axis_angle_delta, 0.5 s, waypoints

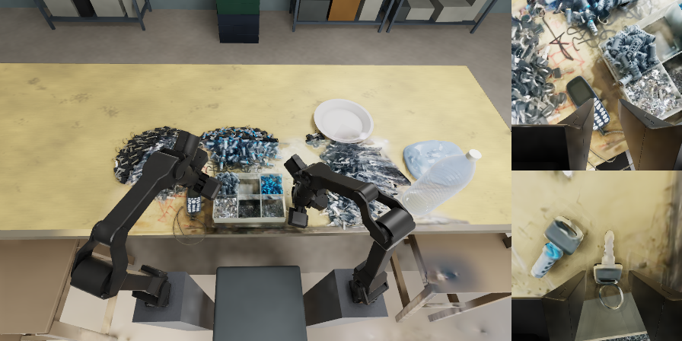R 275 -126 18, 0 14 -99, -98 21 3, 40. L 309 197 164, 38 -13 -92, -48 -87 -8, 22. Camera -121 38 908, 53 -3 -85, -2 -100 2

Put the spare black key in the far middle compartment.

right position: 0.0 0.1 -0.4; rotation: 0.43 -0.90 0.11 0.2; gripper: 1.8
left gripper: 2.3
